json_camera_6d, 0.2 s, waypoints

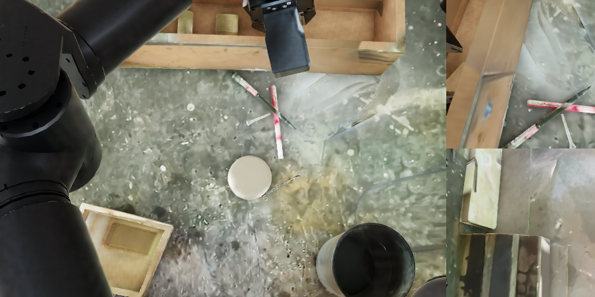R 360 -254 825, -18 -87 45, 98 -14 12, 107. L 88 -191 861, 18 15 97, -97 18 15, 48. Camera 842, 7 -20 -98
{"right": {"position": [0.360, -0.254, 0.825], "rotation": [0.045, -0.463, -0.885, 0.982, -0.142, 0.124], "gripper": 0.107}, "left": {"position": [0.088, -0.191, 0.861], "rotation": [0.148, 0.973, -0.178, -0.972, 0.176, 0.154], "gripper": 0.048}}

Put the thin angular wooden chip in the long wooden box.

{"right": {"position": [0.360, -0.254, 0.825], "rotation": [0.045, -0.463, -0.885, 0.982, -0.142, 0.124], "gripper": 0.107}, "left": {"position": [0.090, -0.191, 0.861], "rotation": [0.145, 0.973, -0.179, -0.973, 0.173, 0.153], "gripper": 0.051}}
